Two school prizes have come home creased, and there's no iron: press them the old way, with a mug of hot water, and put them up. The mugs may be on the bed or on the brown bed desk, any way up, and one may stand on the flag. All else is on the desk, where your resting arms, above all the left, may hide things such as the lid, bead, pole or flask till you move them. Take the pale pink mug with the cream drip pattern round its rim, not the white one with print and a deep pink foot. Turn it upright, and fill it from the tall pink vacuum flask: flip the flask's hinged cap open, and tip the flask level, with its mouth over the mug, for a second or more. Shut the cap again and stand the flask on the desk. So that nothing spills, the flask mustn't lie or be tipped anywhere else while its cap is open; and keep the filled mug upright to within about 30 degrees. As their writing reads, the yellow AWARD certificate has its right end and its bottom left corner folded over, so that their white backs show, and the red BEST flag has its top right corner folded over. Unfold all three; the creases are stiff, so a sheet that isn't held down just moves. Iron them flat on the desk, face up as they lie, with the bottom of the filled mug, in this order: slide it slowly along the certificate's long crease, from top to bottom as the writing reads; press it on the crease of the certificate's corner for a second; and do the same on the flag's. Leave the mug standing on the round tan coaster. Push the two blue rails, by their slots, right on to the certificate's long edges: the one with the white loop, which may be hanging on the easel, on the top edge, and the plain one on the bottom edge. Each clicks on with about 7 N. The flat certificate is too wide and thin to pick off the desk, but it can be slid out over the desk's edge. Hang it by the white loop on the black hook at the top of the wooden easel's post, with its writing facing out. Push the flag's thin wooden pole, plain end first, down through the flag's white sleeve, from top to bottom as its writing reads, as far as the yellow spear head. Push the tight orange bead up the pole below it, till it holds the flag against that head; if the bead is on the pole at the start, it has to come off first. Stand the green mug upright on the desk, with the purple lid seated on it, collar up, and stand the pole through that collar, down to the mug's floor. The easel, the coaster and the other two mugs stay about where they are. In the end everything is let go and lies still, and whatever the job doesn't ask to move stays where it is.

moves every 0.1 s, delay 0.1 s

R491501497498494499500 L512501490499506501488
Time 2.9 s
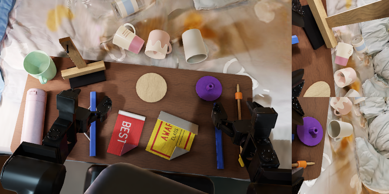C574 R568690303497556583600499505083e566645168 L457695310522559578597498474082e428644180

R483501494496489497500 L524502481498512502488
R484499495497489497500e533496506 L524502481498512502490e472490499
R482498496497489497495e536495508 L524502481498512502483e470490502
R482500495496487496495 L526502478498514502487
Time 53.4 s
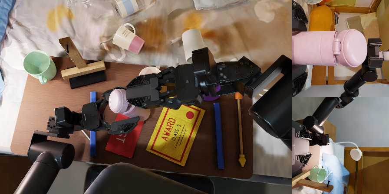C574 R490637290406534495494500600000e606631233 L495676293595478521521499402064e419650209

R535500494500502494500
R534500495501502495500
R534501494501502495500
R535500493500502494500
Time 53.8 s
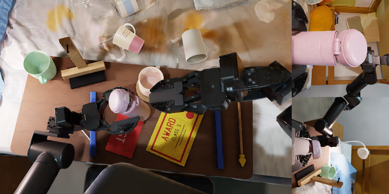C574 R504637287409541497497500600000e614626226 L495676293595478521521499402064e419650209

R532500494501502494500
R520500497501501497500
R516500496500500498500
R517500496500501497500
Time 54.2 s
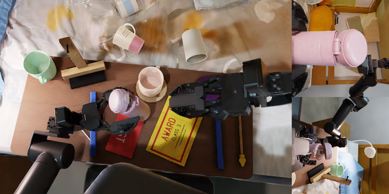C574 R514637285412547499499500600000e621619220 L495676293595478521521499402064e419650209

R516500497501501497500
R512500497
R510500497500500498500
R509500498
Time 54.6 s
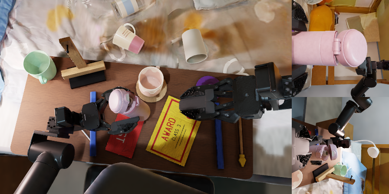C574 R520637284413550500500499600000e624615216 L495676293595478521521499402064e419650209

R508500498
R508501498500501499500
R508501499
R507500499
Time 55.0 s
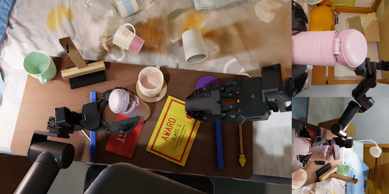C574 R523638283414552501501499600000e625613214 L495676293595478521521499402064e419650209

R504500498
hold
hold
hold
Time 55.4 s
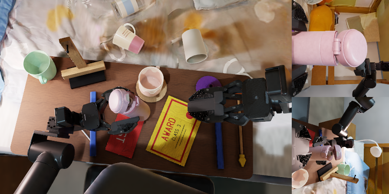C574 R524638283414552501501499600000e626611213 L495676293595478521521499402064e419650209

hold
R491507509500499504500 L492504511499501505490
R481514518499499508500 L484508522498502510490
R476519521498499511500 L479508530498501512490
R485512514499499507500 L486504520499501508490
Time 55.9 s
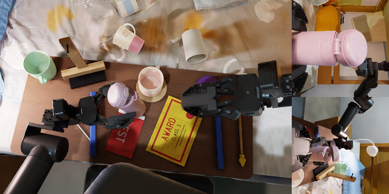C574 R520641287411545500500499600000e622618215 L492678298597487519519499402064e416649212

R486513514499499507500 L488506517499501507490
R481514519500499509500 L486511520498501509490
R477520521498499511500 L481512524498501510490
R486512514499500507500 L487507516499501507490
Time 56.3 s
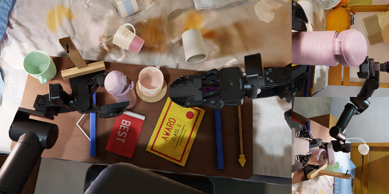C574 R513647295406534499498499600000e614629220 L486681306598499517517499402064e412647219

R486513514499500506500 L494508507499500503490
R481515520499499509500 L498513501
R476520521498498511500 L499516500
R486514515499500506500 L500510501
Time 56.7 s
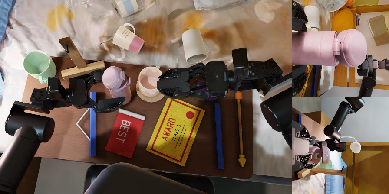C574 R506652302402522497497499600000e604637224 L484685309598503517517499401064e411647222

R486512512499500505500 L500506501
R482511513500499506500 L500506500
R480513510499499505500 L500507500
R485510509499500504500 L499505500
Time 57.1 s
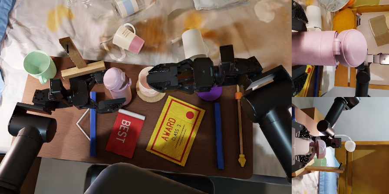C574 R500657307401513496496500600000e594641229 L484688310598503517517499401064e413648224

R487506505 L499503500
R488505501 L499503500
R489503500 L499503500
R491502500 L499503500
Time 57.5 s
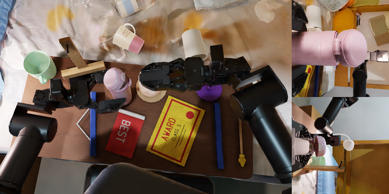C574 R495660309401510496496500600000e589643231 L484688310599503517517499401064e414648224

R492502500 L499503499
R492502500 L499503499
R491501499 L499503499
R492501500 L499502500
